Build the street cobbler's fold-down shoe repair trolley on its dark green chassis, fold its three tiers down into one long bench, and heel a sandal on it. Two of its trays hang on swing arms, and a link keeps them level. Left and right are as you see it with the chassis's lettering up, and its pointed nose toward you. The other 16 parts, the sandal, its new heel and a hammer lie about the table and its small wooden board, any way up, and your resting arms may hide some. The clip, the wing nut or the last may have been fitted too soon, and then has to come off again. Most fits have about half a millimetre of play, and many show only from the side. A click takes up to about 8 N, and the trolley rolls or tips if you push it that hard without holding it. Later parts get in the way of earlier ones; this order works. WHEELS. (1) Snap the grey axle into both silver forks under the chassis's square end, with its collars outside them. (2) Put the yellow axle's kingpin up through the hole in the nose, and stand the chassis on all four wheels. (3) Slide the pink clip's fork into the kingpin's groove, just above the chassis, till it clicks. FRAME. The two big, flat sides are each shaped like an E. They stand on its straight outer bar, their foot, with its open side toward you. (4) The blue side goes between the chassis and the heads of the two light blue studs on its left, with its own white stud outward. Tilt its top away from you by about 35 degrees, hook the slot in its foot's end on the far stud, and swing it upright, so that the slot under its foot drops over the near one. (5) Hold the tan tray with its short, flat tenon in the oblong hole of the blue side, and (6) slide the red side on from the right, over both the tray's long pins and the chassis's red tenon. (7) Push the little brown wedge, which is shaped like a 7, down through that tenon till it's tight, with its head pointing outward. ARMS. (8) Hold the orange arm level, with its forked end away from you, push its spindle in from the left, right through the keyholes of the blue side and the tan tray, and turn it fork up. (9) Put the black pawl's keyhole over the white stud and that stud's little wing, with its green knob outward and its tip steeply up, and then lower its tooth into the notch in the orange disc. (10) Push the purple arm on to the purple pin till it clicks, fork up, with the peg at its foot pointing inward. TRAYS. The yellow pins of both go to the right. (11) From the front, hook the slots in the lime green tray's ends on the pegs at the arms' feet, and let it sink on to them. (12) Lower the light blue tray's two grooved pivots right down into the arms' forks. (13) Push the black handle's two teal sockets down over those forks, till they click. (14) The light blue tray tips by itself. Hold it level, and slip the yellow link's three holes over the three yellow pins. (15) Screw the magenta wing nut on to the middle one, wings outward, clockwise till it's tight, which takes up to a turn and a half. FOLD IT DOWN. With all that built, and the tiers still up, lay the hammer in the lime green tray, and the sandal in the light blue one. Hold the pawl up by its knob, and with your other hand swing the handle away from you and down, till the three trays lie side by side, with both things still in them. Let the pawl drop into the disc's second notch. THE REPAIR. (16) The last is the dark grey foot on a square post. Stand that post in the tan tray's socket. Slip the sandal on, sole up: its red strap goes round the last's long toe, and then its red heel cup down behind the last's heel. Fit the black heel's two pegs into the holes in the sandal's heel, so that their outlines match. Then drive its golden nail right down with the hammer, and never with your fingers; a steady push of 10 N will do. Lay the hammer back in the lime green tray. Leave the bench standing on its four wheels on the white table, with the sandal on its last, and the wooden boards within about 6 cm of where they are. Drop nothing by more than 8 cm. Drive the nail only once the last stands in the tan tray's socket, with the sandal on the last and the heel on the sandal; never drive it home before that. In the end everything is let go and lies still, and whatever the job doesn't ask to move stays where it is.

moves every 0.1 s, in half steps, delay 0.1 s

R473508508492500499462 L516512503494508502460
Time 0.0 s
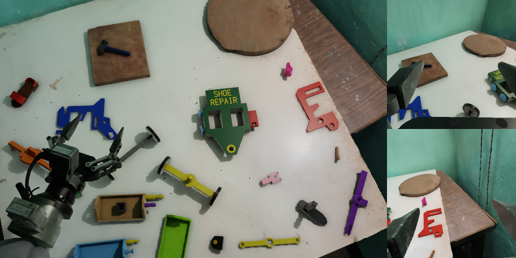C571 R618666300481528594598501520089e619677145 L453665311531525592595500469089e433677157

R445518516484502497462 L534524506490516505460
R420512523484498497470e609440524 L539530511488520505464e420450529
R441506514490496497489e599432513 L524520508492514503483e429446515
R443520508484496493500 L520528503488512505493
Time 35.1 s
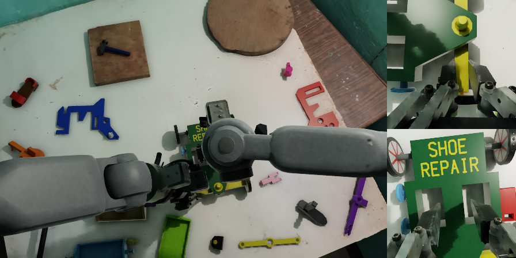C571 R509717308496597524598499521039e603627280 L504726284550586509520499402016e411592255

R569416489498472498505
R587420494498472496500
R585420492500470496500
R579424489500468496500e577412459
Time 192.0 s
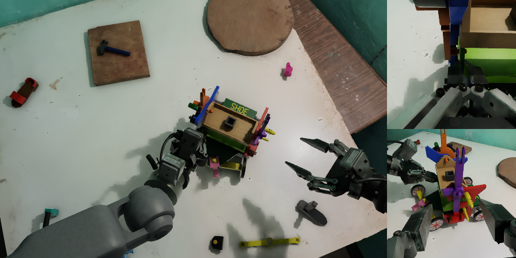C571 R549681299431546555558490581059e661587222 L506713325539549578590500456005e400650225

hold
L500504500500500502496
L498508500
L498510500
L498514498
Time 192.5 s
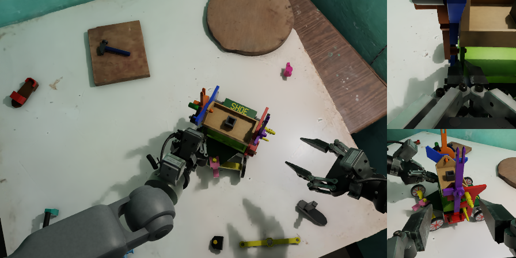C571 R549681299431546555558490581059e661587222 L506714325538549578590500456005e400651226

L500510498
L500506498
hold
hold
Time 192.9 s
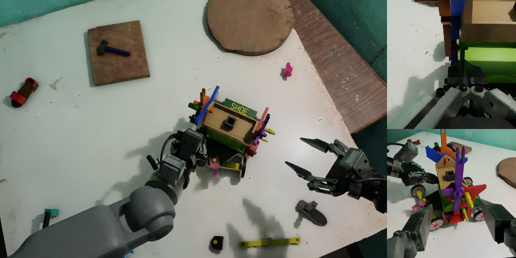C571 R549681299431546555558490581059e661587222 L506715325538549578590500456005e400651226

L500500500
hold
L500498502500500500514
L500498502500500500509
L500500500500500500507
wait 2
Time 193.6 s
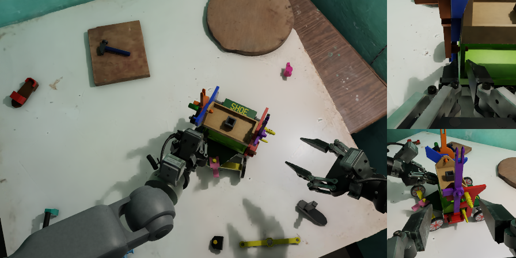C571 R549681299431546555558490581059e661586221 L506715325538549578590500456013e400651225

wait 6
R515482517492490503500 L495494492
R530466536481480507500 L491488481
R539464551490486503500 L491488483
R537466551492486503500 L484482467500502502500
R533466540486482505500 L471474450498504502500
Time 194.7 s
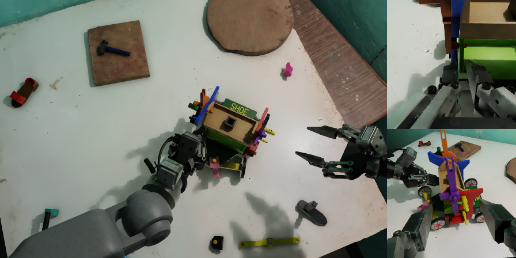C571 R553676303424548544550500587059e661583220 L505714323538550578590501456013e399649224

R537468549488486503500e491494521 L474474448498504502500
R535470547488486503500e488498531 L469488450495512508540
R533468544484482505500 L462498445491518511540
R533472546486484503500 L451500453491516513540
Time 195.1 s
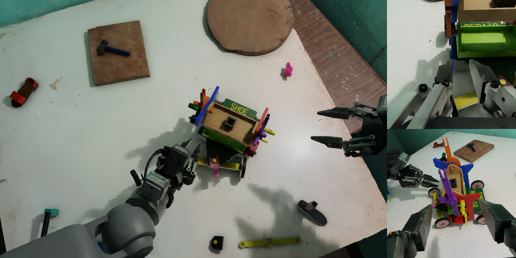C571 R559669310416548525536515592059e658581225 L498710312541554574586503450031e393636216

R527476546486484503500 L457498451491518513540
R519478541484482505500 L453500449491520515536
R515482541486484505500 L455500455491518513524
R493496540484484505500 L455498455491518513511
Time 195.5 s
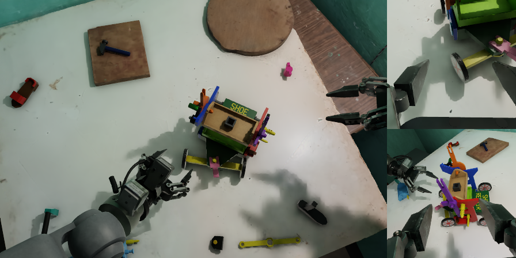C571 R563663317412546508522526594059e651580238 L489711301545563563578507438081e390619207

R469504536482482505500 L453498453493518514500
R462508531484482503500e452538579 L453498459493516514500
R479508521492490501500e479532541 L455500455491518513500
R495506510 L451500453491520515500
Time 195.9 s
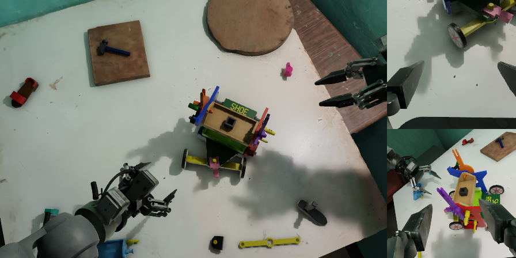C571 R558662323410544492510537592059e643584252 L480712291546571553569509428088e390606200

L453500459493516514500
L453500457493516514500e515436485
L449502450491518515500e517434487
L451502455491518515500
